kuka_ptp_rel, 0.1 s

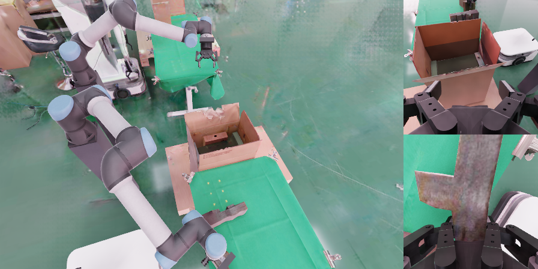R joints -243 -3 27 -114 -90 -1, 510 -982 92, 0 0 -100, -89 -46 0, 35. L joints -193 -31 49 -106 -140 92, 796 1 403, -20 -74 -65, -97 26 0, 85. Camera 430 -1066 1187, 18 57 -80, 96 -30 0

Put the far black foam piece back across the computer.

R: PTP_REL {A1 0.42, A2 -5.05, A3 3.51, A4 1.54, A5 0.00, A6 0.42}
R: GRIP(0.0)
L: GRIP(85.0)
